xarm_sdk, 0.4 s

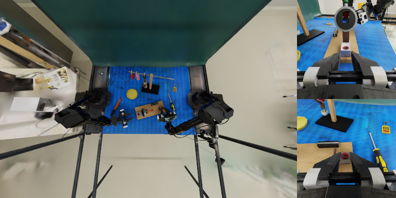R -95 -124 65, 87 23 -43, 25 -97 -1, 20. L -160 143 60, 27 -96 -10, -96 -28 0, 20. Camera -158 7 802, 20 0 -98, 1 -100 0
right.set_servo_cartesian([-94.9, -124.0, 65.1, -178.4, -64.6, 12.9])
right.set_gripper_position(267)
left.set_servo_cartesian([-159.6, 143.0, 60.2, 177.6, -84.2, -71.7])
left.set_gripper_position(270)

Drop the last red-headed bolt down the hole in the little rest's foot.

right.set_servo_cartesian([-110.5, -127.5, 73.3, -178.5, -64.5, 13.1])
right.set_gripper_position(263)
left.set_servo_cartesian([-159.5, 142.8, 60.1, 178.5, -84.2, -72.6])
left.set_gripper_position(261)
